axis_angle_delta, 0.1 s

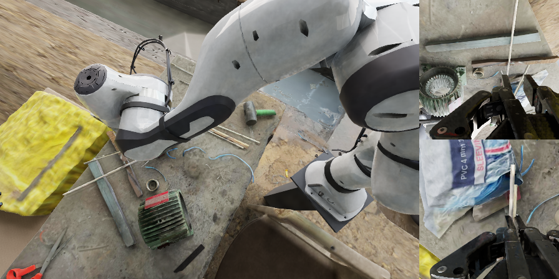R 463 52 119, -1 1 -100, -97 26 1, 7. L 462 410 271, -6 -50 -87, 99 -12 0, 22. Camera 153 -4 756, 28 -19 -94, -56 -83 0

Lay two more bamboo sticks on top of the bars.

right position: -1.1 3.2 0.0; rotation: -0.03 0.02 1.00 3.5; gripper: 0.0
left position: 0.0 0.0 0.0; rotation: 0.96 0.19 0.22 0.1; gripper: 2.2
